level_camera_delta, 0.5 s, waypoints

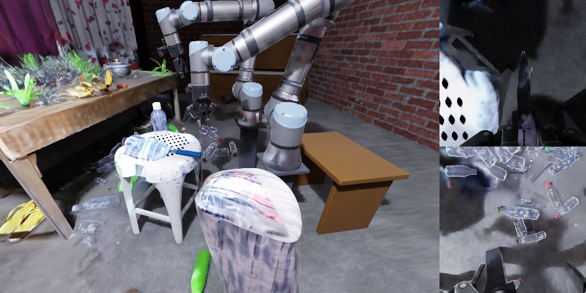R -206 151 1178, 24 96 17, 10 -20 97, 88. L -75 309 793, 2 100 -6, 90 1 43, 18. Camera 778, 0 47 88, 100 0 0

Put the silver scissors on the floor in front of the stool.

R500500500 L569666555498499498482
